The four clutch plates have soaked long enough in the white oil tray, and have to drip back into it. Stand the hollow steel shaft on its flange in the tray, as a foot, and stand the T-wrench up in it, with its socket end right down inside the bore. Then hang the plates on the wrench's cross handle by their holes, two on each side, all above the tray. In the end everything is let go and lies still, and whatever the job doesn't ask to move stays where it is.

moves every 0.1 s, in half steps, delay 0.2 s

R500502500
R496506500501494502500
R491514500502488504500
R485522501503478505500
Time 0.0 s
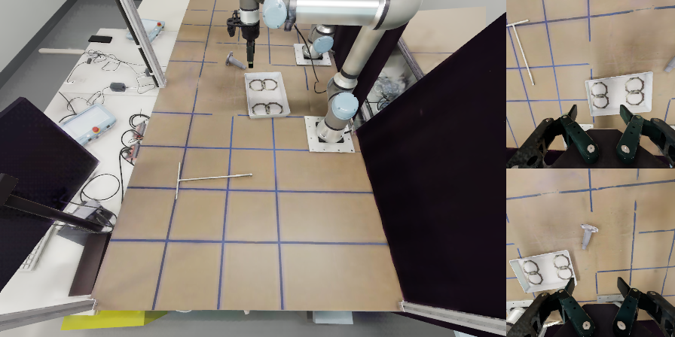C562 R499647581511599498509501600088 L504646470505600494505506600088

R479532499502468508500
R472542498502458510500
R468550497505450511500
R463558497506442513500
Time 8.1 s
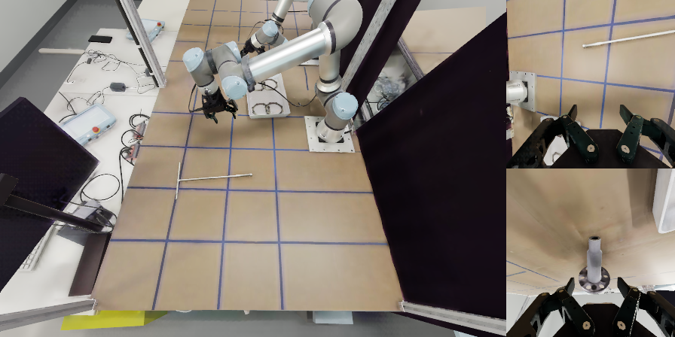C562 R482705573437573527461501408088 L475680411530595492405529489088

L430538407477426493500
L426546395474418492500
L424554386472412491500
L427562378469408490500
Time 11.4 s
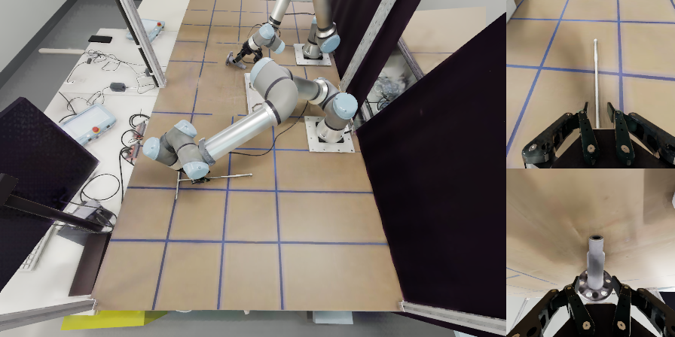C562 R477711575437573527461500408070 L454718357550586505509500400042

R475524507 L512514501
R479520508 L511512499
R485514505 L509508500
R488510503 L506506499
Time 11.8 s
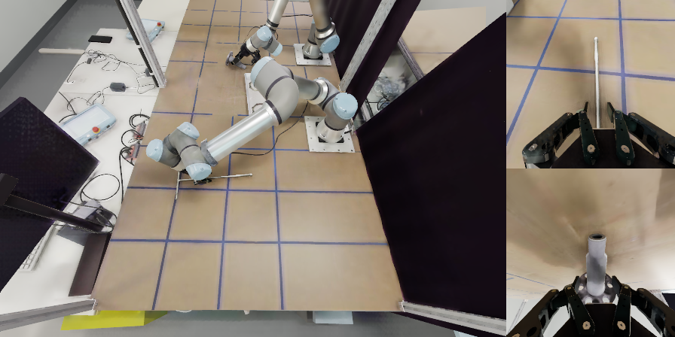C562 R474714577437573526461500408070 L456721357551586505509500400042

R492506502500498500460 L504502498498500501460
R494502501500498500460 L502500499498500501460
R496502500500498500460 L502498499498500501460
hold
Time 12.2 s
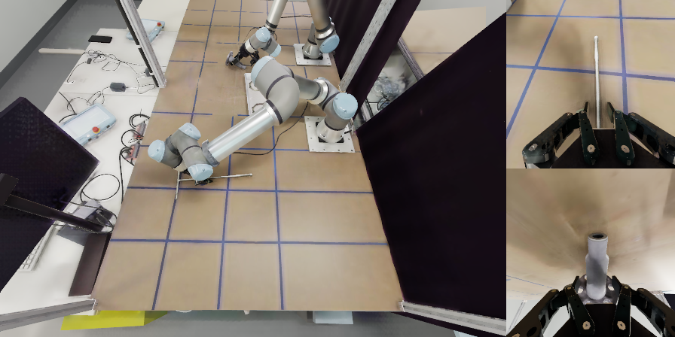C562 R473715577437573526461500408070 L456722357550586505509500400042

R497500499500500500460 L501494502500500500474
R498500501500500500460 L501496502500500500489
R500500500500500500460 L501496502500500500489
R500500500500500500460 L501496502500500500489
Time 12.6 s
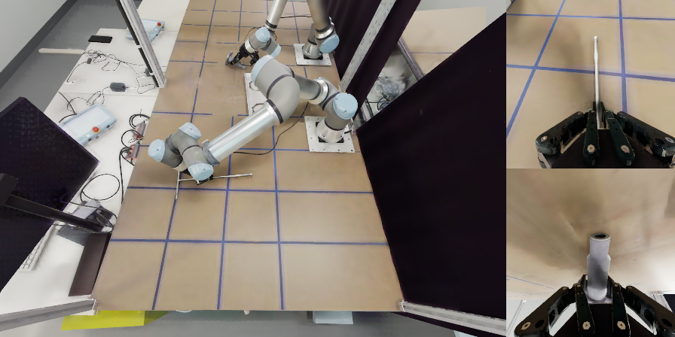C562 R473716577437573526462500408044 L456721357550586504509500400011

R500494500 L501490502
R500490500 L501486502
R500478500 L501474502
R500466500 L500462500
R500454500 L499452498
R500448500 L497446499
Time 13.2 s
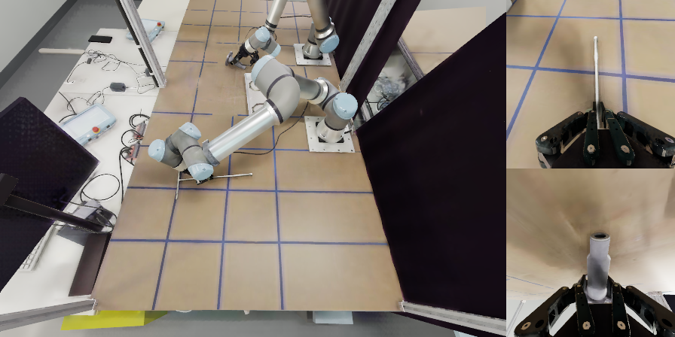C562 R473715577437574526462500408044 L457721357550586505509500400011

R500446500 L497442499
R500456500 L497454499
R500468500 L497464499
R500478500 L499476498
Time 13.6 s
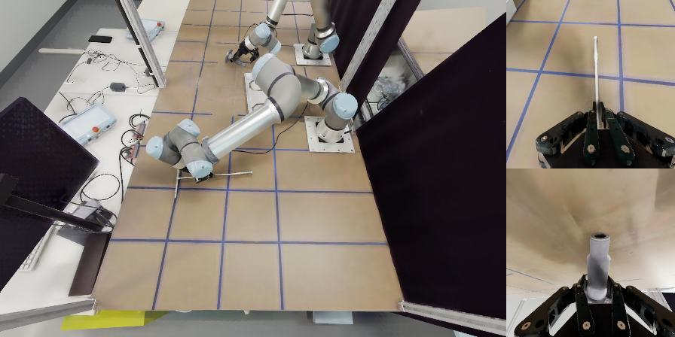C562 R473709577437574526462500408044 L457715357551586505509500400011

R500486500 L499484498
R500490500 L499488498
R500492500 L497490499
R500496500 L497492499
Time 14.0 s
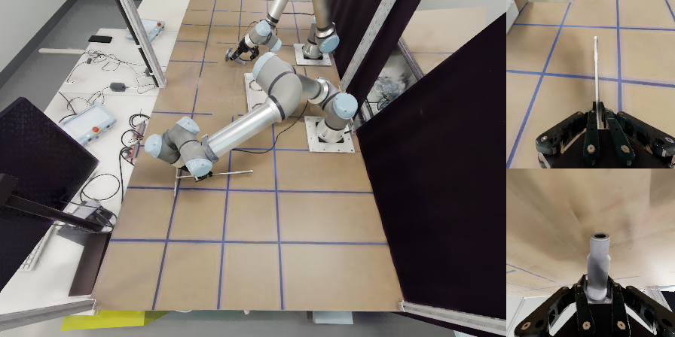C562 R473707577437573526462500408044 L457713357550586505509500400011

L499494498
L500496500
hold
hold
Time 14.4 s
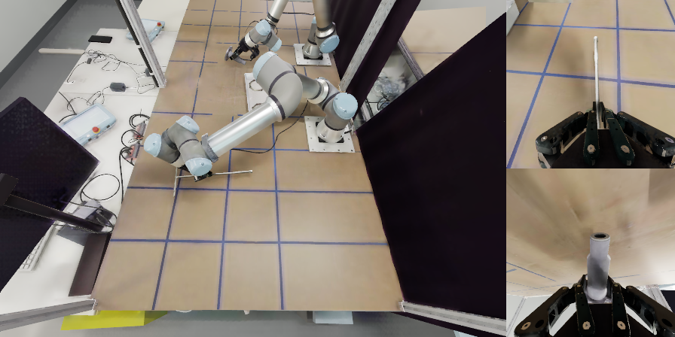C562 R473707577437573526462500408044 L456712357550586504509500400011

hold
hold
hold
hold
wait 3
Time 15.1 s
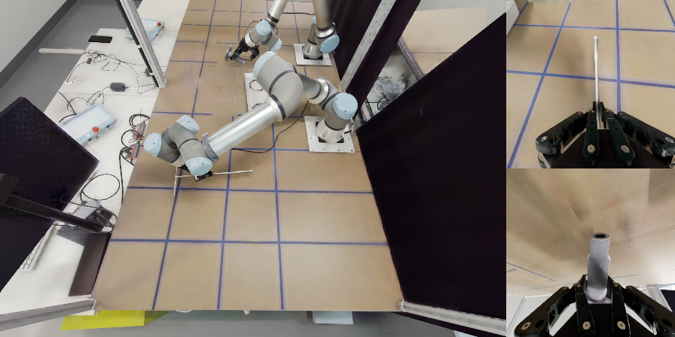C562 R473707577437573526462500408044 L457712357550586504509500400011

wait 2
R502498495497500499490
R507498477485500496490
R517498452467502491490
R534492422447506485490
R553486396428510479490
R575474372413514470490
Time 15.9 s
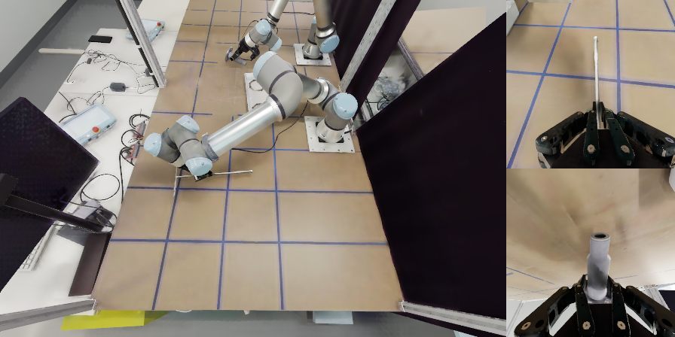C562 R474707574438576522462495408044 L457712357550586504509500400011

R596462355402518462490
R612446348400522457490
R622434350402524451490
R621428363411526451490
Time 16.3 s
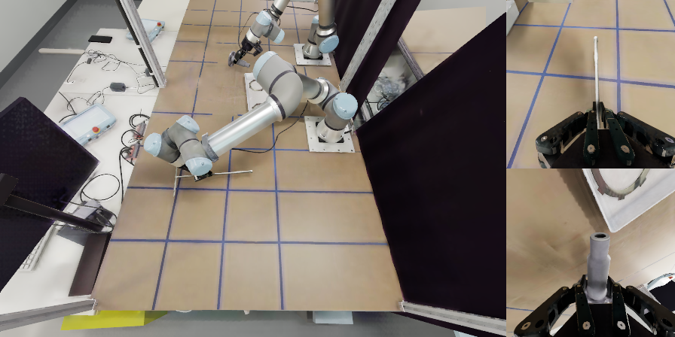C562 R483705558450586493454467418044 L457712357550586504509500400011

R609430384423524454490
R583440414444518465490
R556458445462512476490
R534474469478508486490
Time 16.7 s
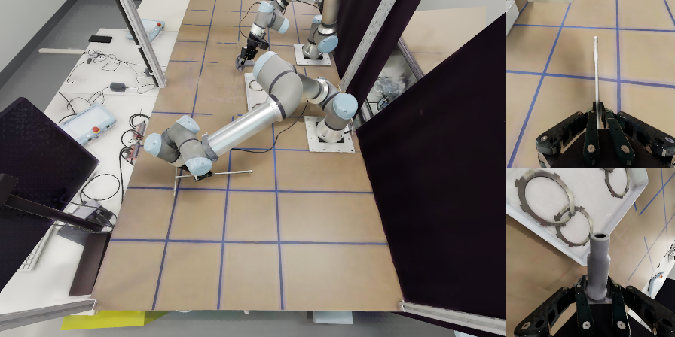C562 R497697542465587466438451438044 L457712357550586504509500400011

R516484483488504493490
R507492492494502496490
R503494496
hold
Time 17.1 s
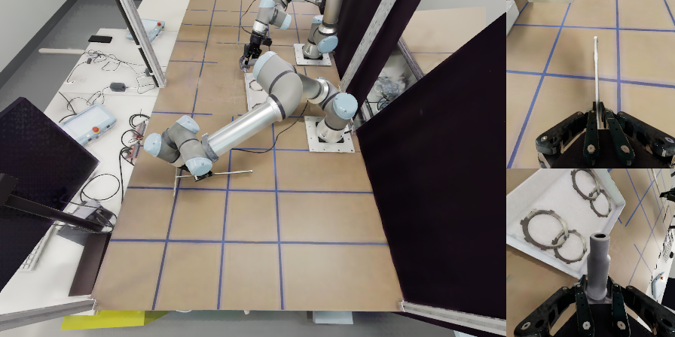C562 R501694538469586459434450445044 L457712357550586504509500400011

hold
R503502492496502497490
R511518471487504491490
R525536440472510478490
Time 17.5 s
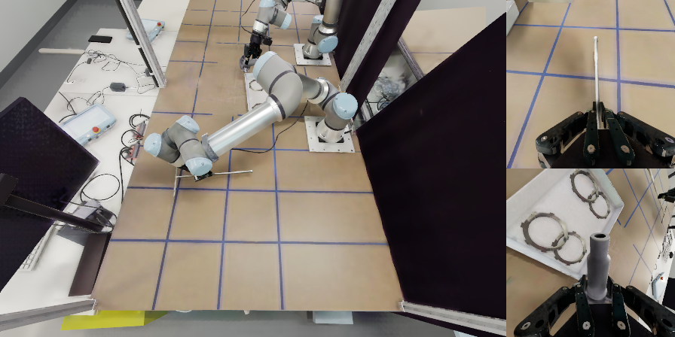C562 R501693537469586458433449445044 L457712357550586504509500400011

R543558404453516462490
R566572372440522447490
R585578352427526430490
R603574343421528418490
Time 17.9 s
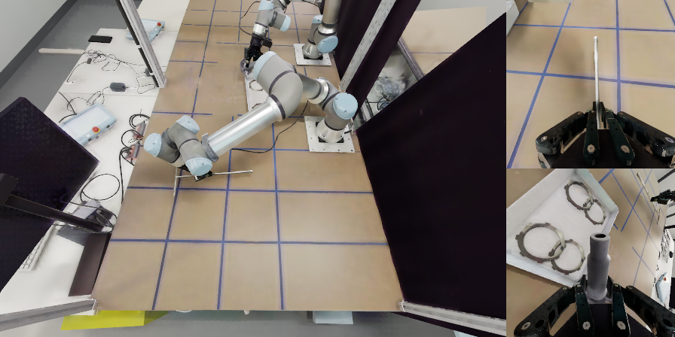C562 R504698530475582448426450456044 L457712357550586504509500400011

R615562346422528409490
R620548360425526407490
R615534382433522410490
R601520406445516420490
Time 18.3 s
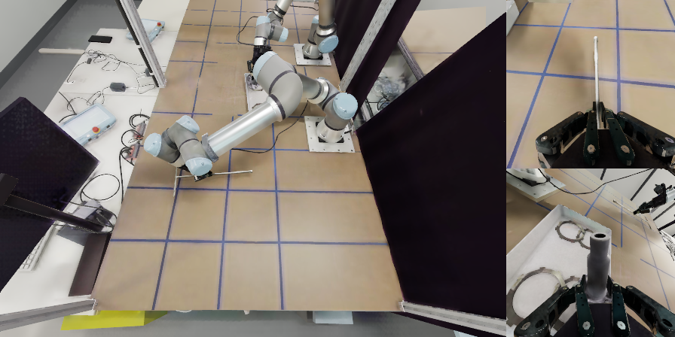C562 R514705513491569428409464477044 L457712357550586504509500400011

R579512434459510437490
R554508459473506457490
R533506476486502476490
R518504487492502488490
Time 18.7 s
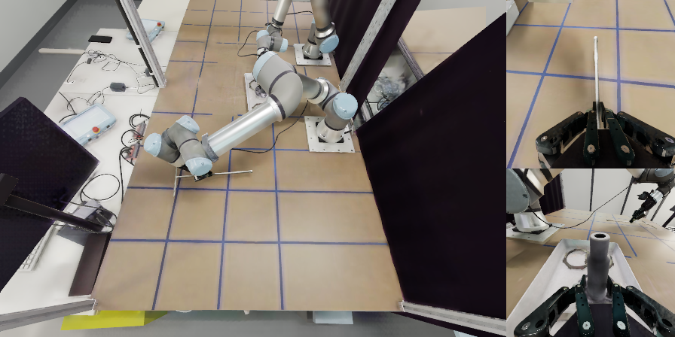C562 R527708500506548413401495491044 L457712357550586504509500400011

R510504493497500495490
R507504497
R505504497
R506504499
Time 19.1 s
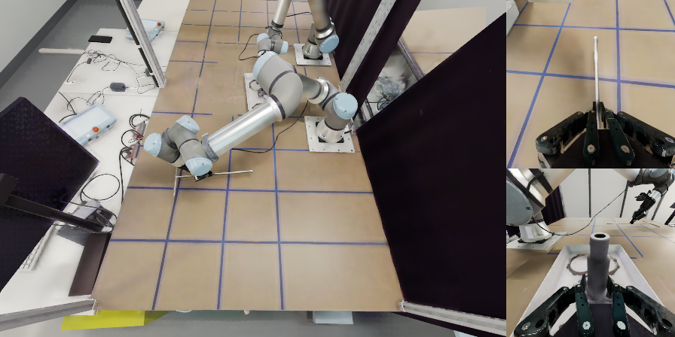C562 R528708499507545411400499492044 L457712357550586504509500400011

R504504498
hold
hold
hold
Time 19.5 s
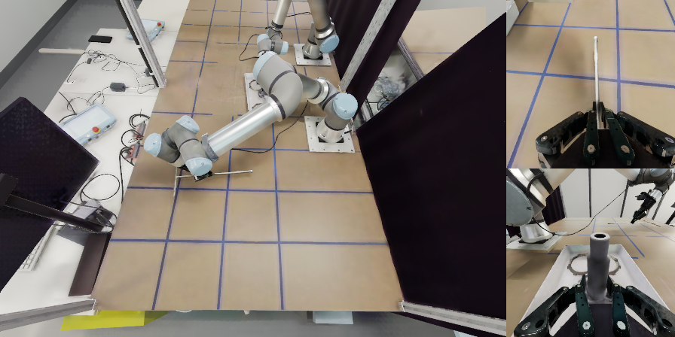C562 R529708499508545411400500491044 L457712357550586504509500400011

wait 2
R500506500
R501514497
R501520497
R501524497
R501522497
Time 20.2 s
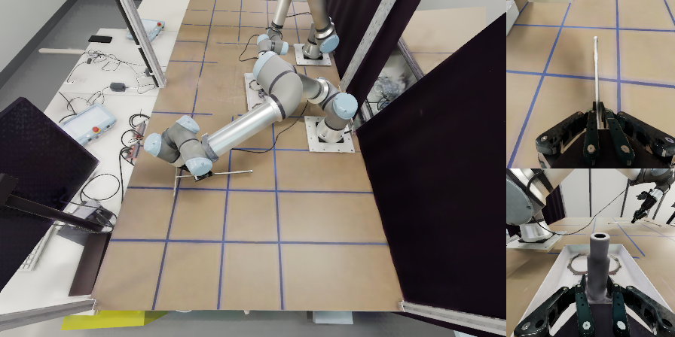C562 R529710499508545411400500491044 L457712357550586504509500400011

R499518498
R500512500
R500508500
R500506500499500498528
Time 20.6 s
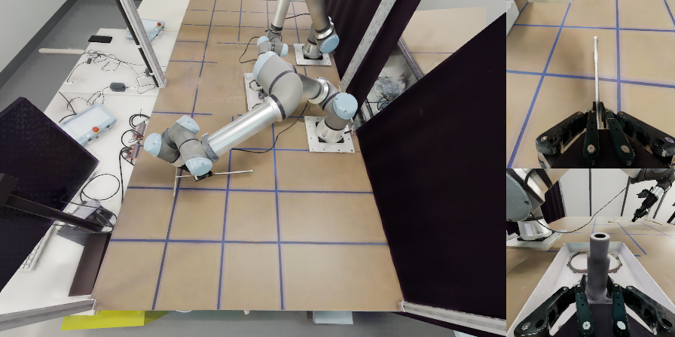C562 R529712498508545411400500491044 L457712357550586504509500400011

R500504500499500498528
R500502500500500500528
R500500500500500500528
R500502500500500500523
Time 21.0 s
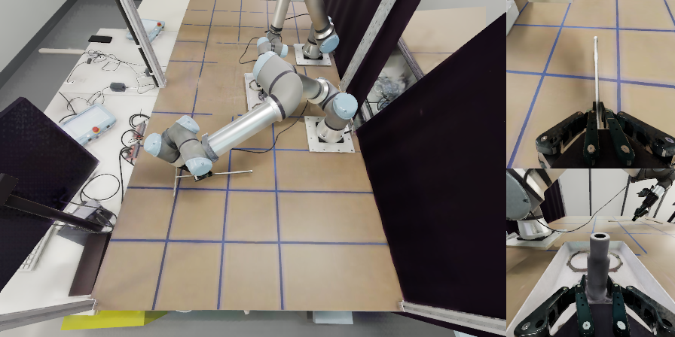C562 R529713498508545411400500491050 L457712357550586504509500400011

R500502500500500500507
R499494507
R498484514
R499474521
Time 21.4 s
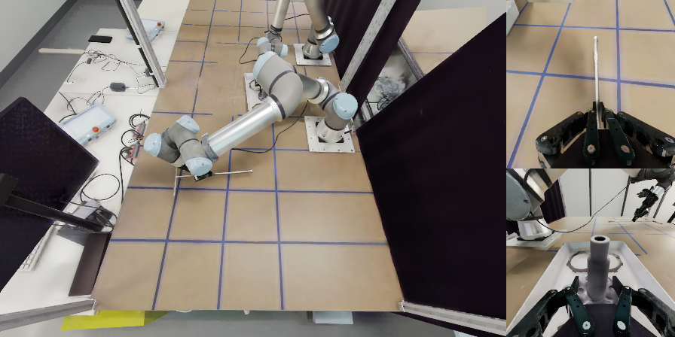C562 R529713498508545411400500491072 L457712357550586504509500400011

R499464525
R498460528
R498458528
R498458529
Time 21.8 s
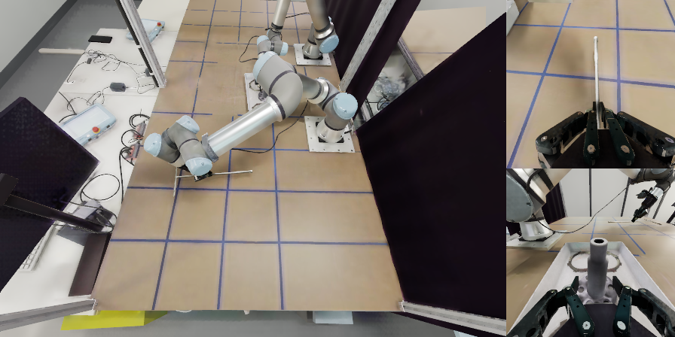C562 R529710501508545411400500491072 L457712357550586504509500400011

R498456529
R498456529
R499464525
R500474518
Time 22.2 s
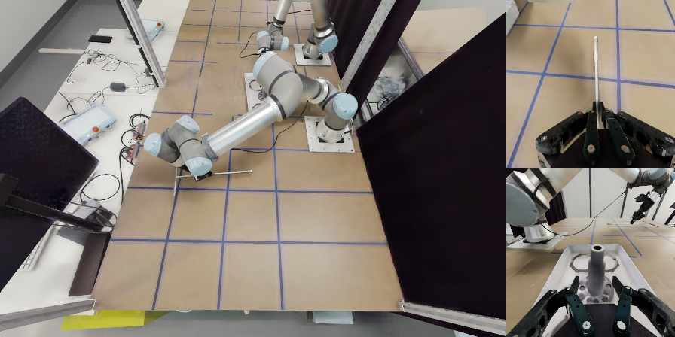C562 R529706504508545411400500491072 L457712357550586504509500400011

R499484512
R500490504
R499494503
R501496502
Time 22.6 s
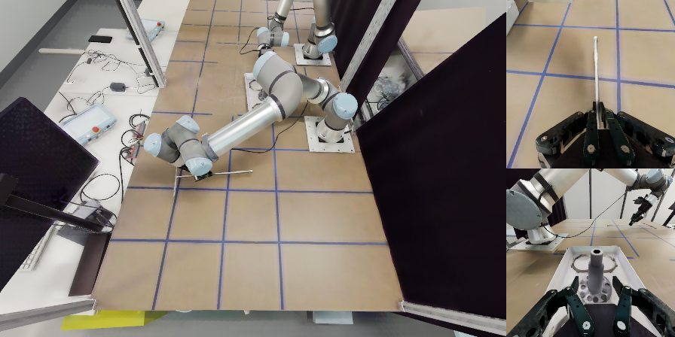C562 R529702506508545411400500491072 L457712357550586504509500400011

hold
R501496506500504500500
R503494516504512500500
R506488532506524499500
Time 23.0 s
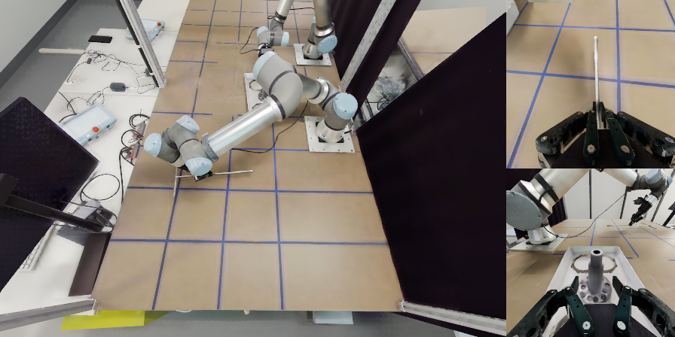C562 R529702506508545411400500491072 L457712357550586504509500400011

R510482549509536500500
R514474558509544500500
R515470559509546500500
R513472551506540499500
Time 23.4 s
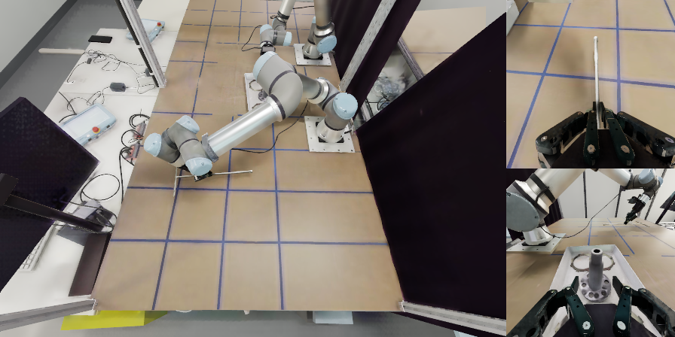C562 R530700510499547412400500501072 L457712357550586504509500400011

R510480535504528500500
R506486522502518499500
R503494512500510500500
R501498506
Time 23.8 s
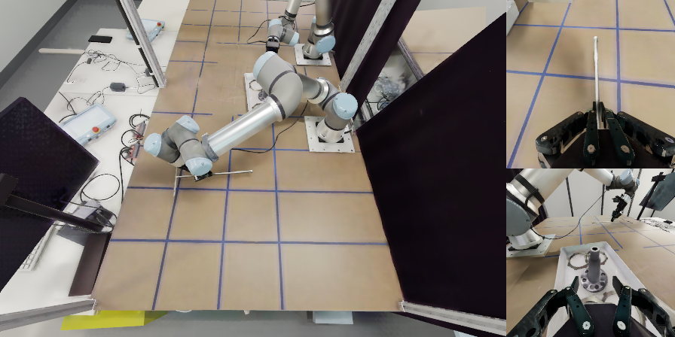C562 R531697516486550414401500517072 L457712357550586504509500400011

hold
hold
hold
hold
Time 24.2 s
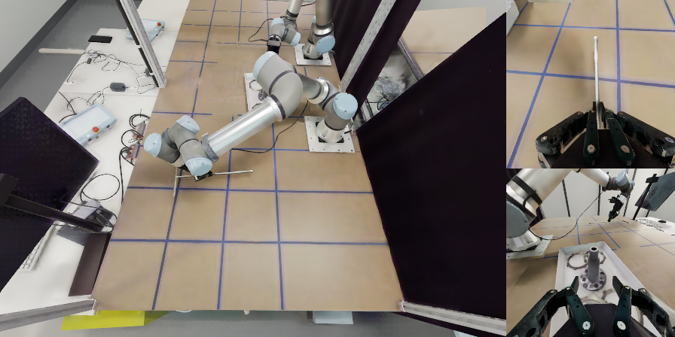C562 R531697517484549415402500519072 L457712357550586504509500400011

L501496506502502499490
L505488520508510498490
L512476543517522499490
L521458572528536498490
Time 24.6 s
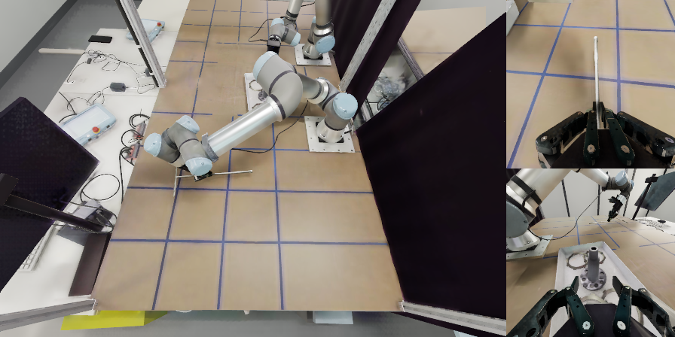C562 R531697517484549415402500519072 L457712357550586504509500400011

L533442599537550498490
L545430623546562498490
L556420642555572499490
L566414655559578499490
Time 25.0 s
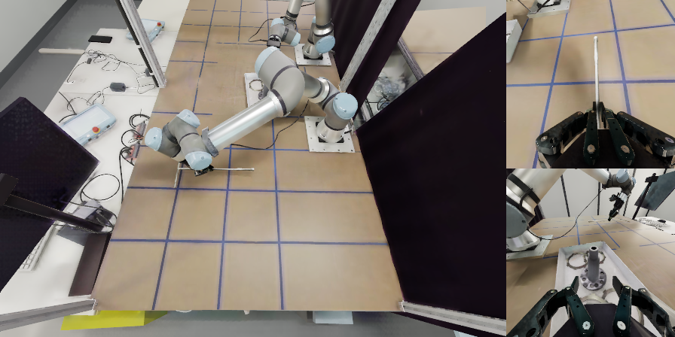C562 R531697517484549415402500519072 L459707366552585507493512401011

L576410661564582499490
L582410660565582498490
L586414654564580499490
L585422643559574499490
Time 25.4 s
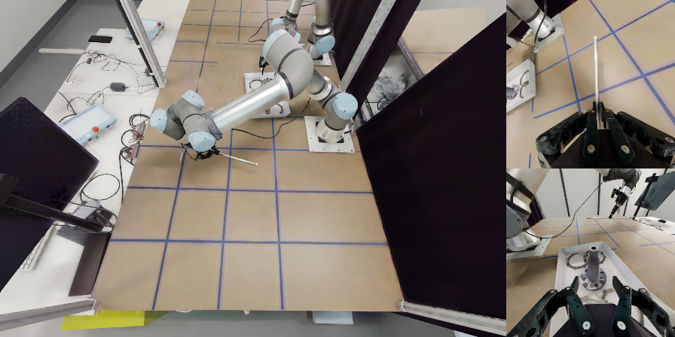C562 R531697517484550415402500519072 L467697385555583510463535414011

L579432626555564499490
L569444604546552498490
L554458576533538500490
L535472550522526501490
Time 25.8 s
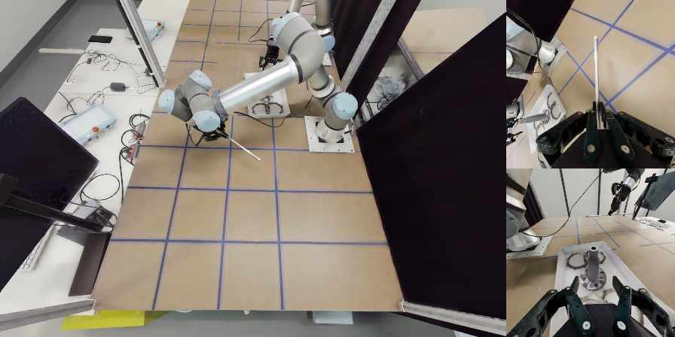C562 R531697517484549415402500519072 L477688401559579513441554440011

L520484528513514500490
L511490515507508501490
L505494506
L502496504
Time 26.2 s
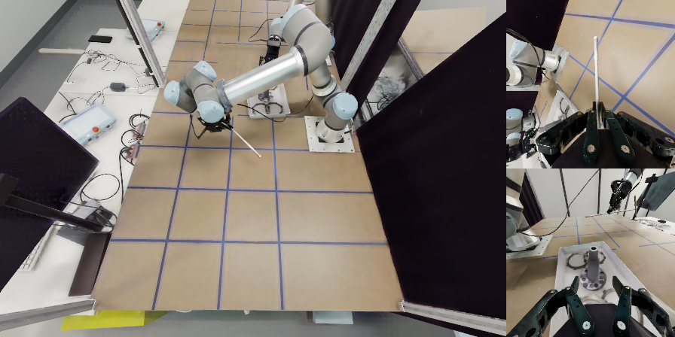C562 R531697517484549415402500519072 L481685407561578514435559451011

hold
L501496506
L501492517506506499490
L505486535513514499490
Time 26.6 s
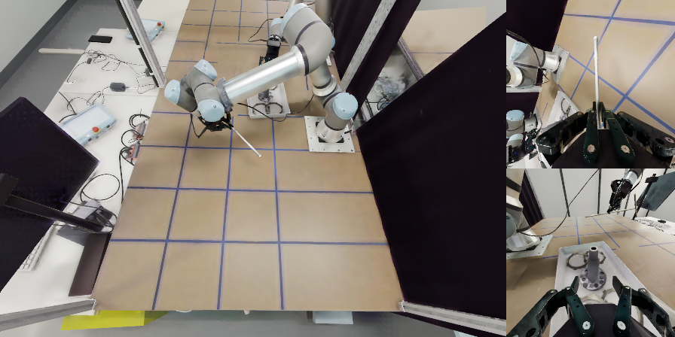C562 R531697517484549415402500519072 L481684408561578514435559452011

L508476558522524499490
L511466583530534499490
L515454606538542500490
L522444627547552500490
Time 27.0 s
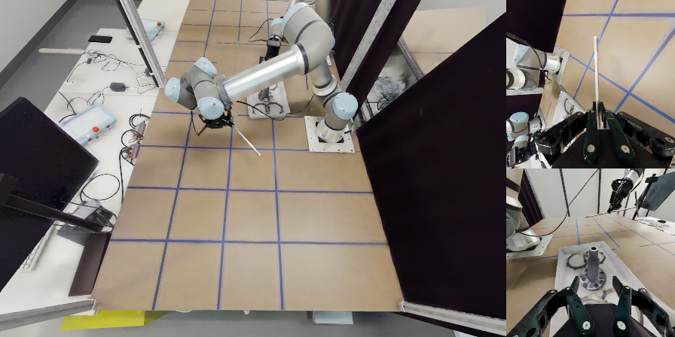C562 R531697517484549415402500519072 L482682413562577514432562461011

L530436647555558500490
L539426663562564500490
L549418674568568499490
L559412682572572499490
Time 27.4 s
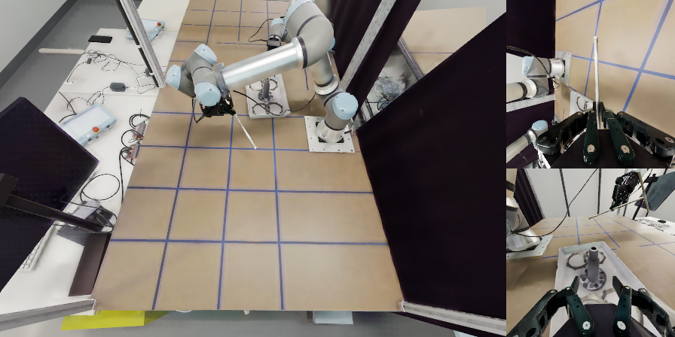C562 R531697517484549415402500519072 L485676428566574516427567490011

L568406687577574499490
L578402689579576498490
L589398688581574499490
L595396683582574497490
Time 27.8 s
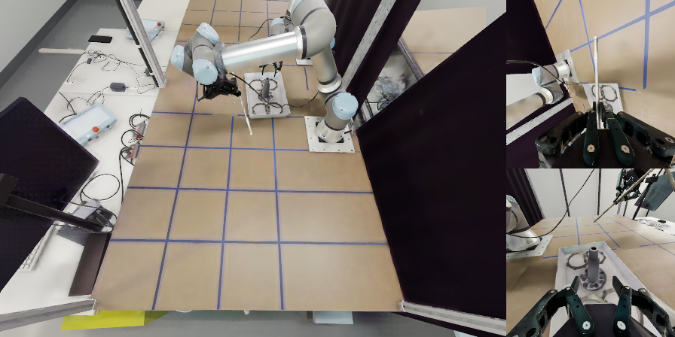C562 R531697517484549415402500519072 L491667448570569517429565527011

L601396678582570497490
L605398667582568495490
L607400657578562496490
L608404644575558495490
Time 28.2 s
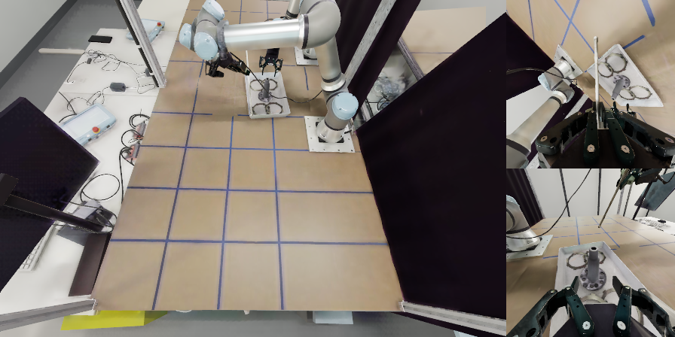C562 R531697517484549415402500519072 L504653473577561517448547571011

L603410630569552496490
L598418613564546494490
L588428598556540496490
L576438581548534495490
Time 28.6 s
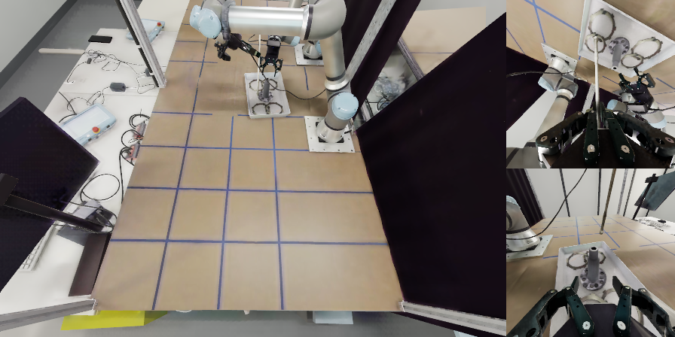C562 R531697517484549415402500519072 L517641490582555515468522592011

L561450564539526497490
L545464545528520498490
L529476528517512499490
L516486515509506500490
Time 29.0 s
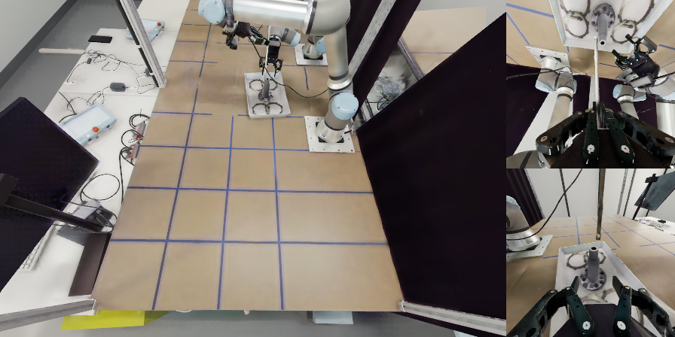C562 R531697517484549415402500519072 L526634499585550514481504598011

L506492508
L502496504
hold
hold
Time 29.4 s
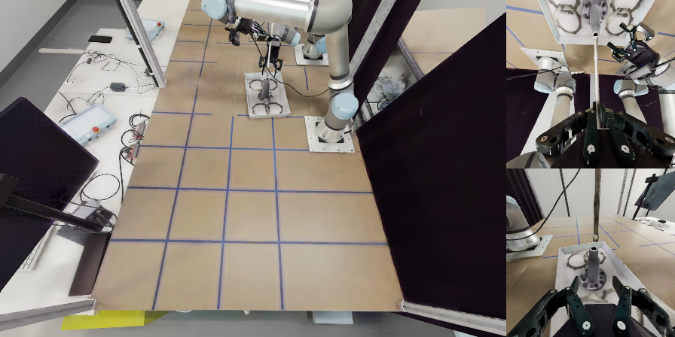C562 R531697517484549415402500519072 L528633501586550514484500599011

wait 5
L504506500
L507512501
L512516501
L512516501
L509516500
L506518499
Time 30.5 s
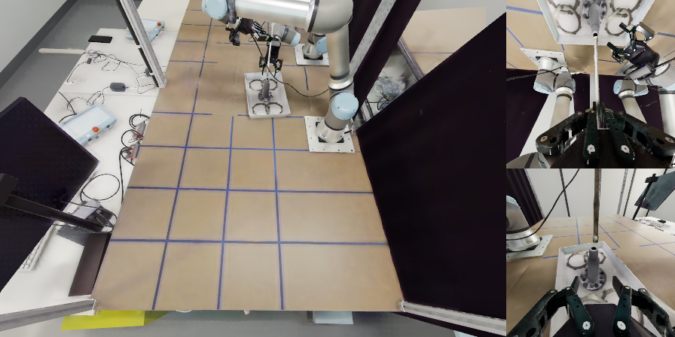C562 R531697517484549415402500519072 L529634501586550514484500599011

L504518500
L503518501
L502516499
L500514500
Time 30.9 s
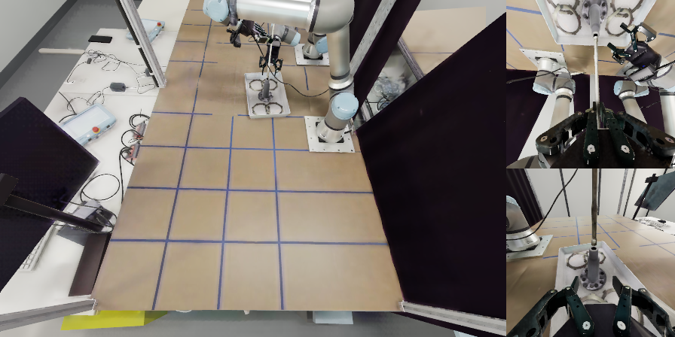C562 R531697517484549415402500519072 L529636501586550514484500599011

L500512500
L500510500
L500510500
L502510499
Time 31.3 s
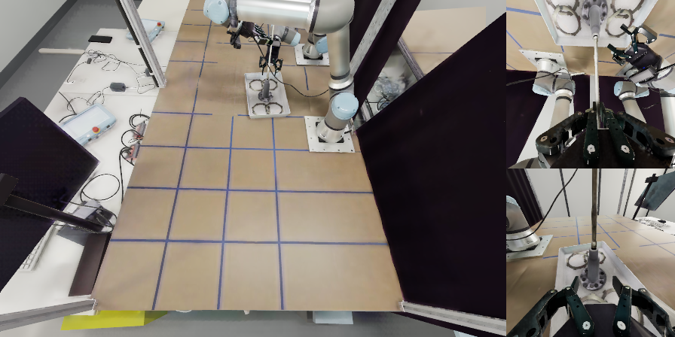C562 R531697517484549415402500519072 L529637501585550514484500599011

L502512499
L502512499
L502512499
L500510500
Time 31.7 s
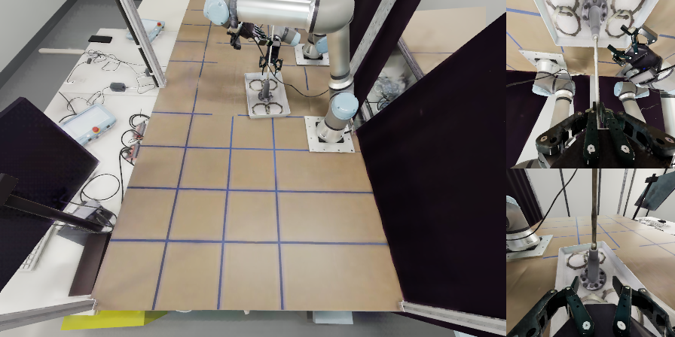C562 R531697517484549415402500519072 L529638501585550514484500599011

L500510500
L500510500
L500510500
L500510500
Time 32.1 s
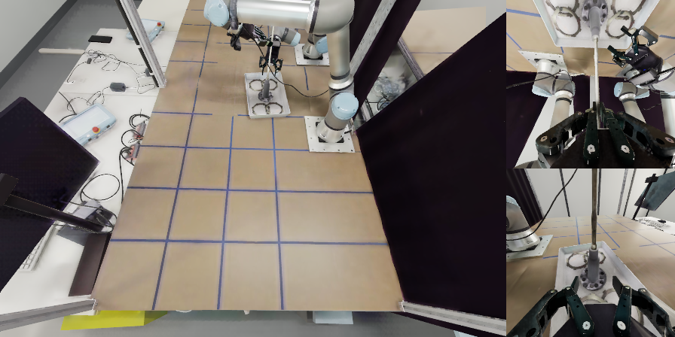C562 R531697517484549415402500519072 L529639501585550514484500599011

L502510499
L502508499
L502506499
L500504500
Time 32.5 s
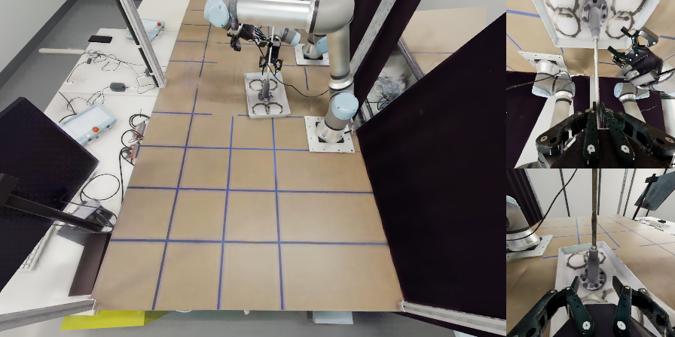C562 R531697517484549415402500519072 L529640501585550514484500599011

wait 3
L500514500
L500526500
L500536500
L500544500
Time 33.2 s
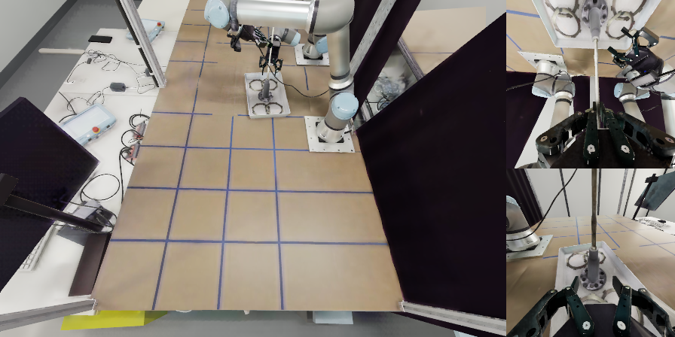C562 R531697517484549415402500519072 L529641501585550514484500599011

L500548500
L500548500
L500550500
L500550500
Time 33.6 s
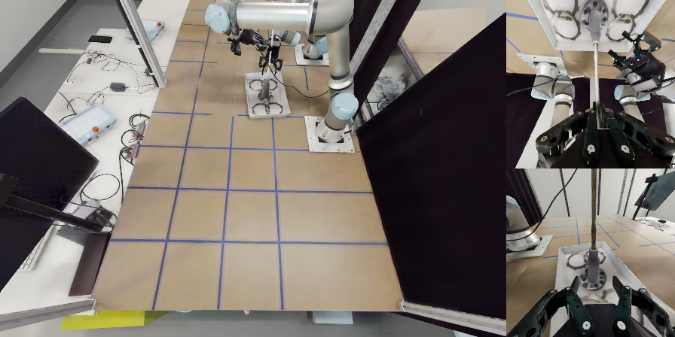C562 R531697517484549415402500519072 L529646501586550514484500599011

L500550500
L500550500
L500550500
L500550500
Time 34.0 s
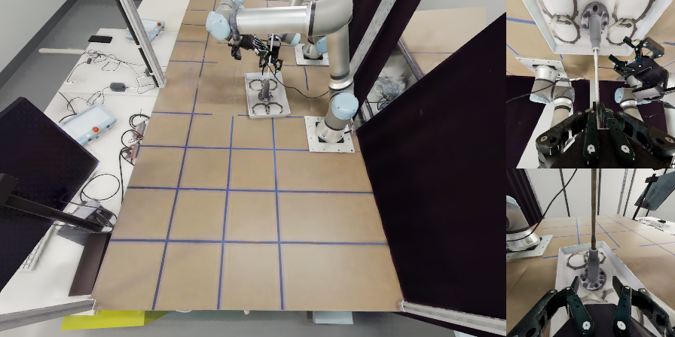C562 R531697517484549415402500519072 L529652501586550514484500599011

L500550500
L499550498
L499550498
L499550498
